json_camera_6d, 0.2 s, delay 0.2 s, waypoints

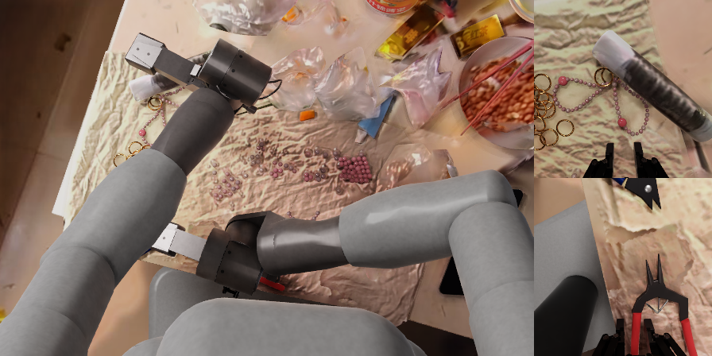R -41 152 1257, 1 18 98, 39 -91 16, 22. L -104 -114 1276, -22 6 97, 44 -88 16, 23. Camera 1277, 0 -18 -98
{"right": {"position": [-0.041, 0.152, 1.257], "rotation": [-0.921, -0.382, 0.080, 0.391, -0.906, 0.164], "gripper": 0.022}, "left": {"position": [-0.104, -0.114, 1.276], "rotation": [-0.868, -0.466, -0.170, 0.443, -0.883, 0.155], "gripper": 0.023}}

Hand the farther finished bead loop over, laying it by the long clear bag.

{"right": {"position": [-0.041, 0.152, 1.257], "rotation": [-0.919, -0.387, 0.078, 0.394, -0.905, 0.162], "gripper": 0.023}, "left": {"position": [-0.103, -0.114, 1.276], "rotation": [-0.869, -0.465, -0.169, 0.441, -0.883, 0.158], "gripper": 0.019}}
